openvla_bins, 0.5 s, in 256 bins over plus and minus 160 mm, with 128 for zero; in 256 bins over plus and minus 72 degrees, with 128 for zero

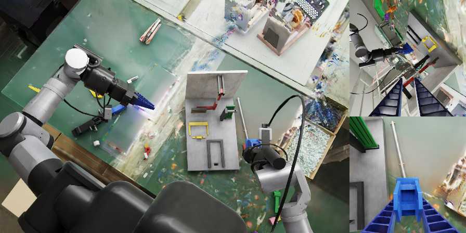R 304 120 1060, 2 -24 97, 100 3 -2, 41. L -80 -33 963, 82 49 30, -13 -35 93, 24. Camera 1130, 0 -28 -96

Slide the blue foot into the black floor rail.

57 191 107 127 127 124 0 128 128 128 128 128 128 63
